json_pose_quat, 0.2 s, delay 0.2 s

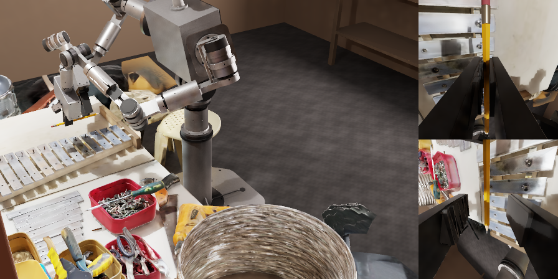R 348 -22 161, 3 64 -77, -1 -77 -64, 46. L 428 -6 153, 0 -35 -94, 1 -94 35, 6. Camera 860 1678 1080, -45 -73 -52, -85 53 0
{"right": {"position": [0.348, -0.022, 0.161], "rotation": [0.339, -0.940, 0.009, -0.013], "gripper": 0.046}, "left": {"position": [0.428, -0.006, 0.153], "rotation": [0.176, 0.984, 0.003, -0.002], "gripper": 0.006}}

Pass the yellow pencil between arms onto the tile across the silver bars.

{"right": {"position": [0.348, -0.016, 0.155], "rotation": [0.338, -0.941, 0.006, 0.002], "gripper": 0.030}, "left": {"rotation": [0.176, 0.984, 0.002, -0.001], "gripper": 0.003}}
